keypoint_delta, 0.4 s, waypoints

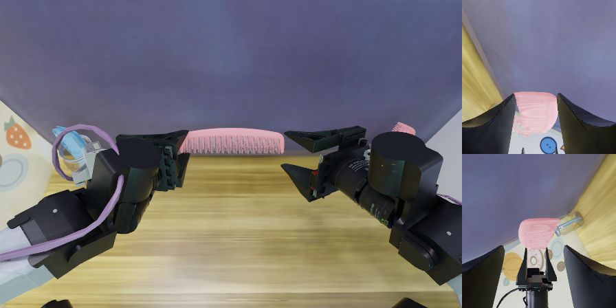R 110 439 281, -44 40 80, 1 90 -44, 65. L -91 451 301, 12 42 90, 1 -91 42, 45. Camera 717, 0 85 53, 100 0 0

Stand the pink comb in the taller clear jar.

R502512517496501496492493500 L499499500502511496502492504
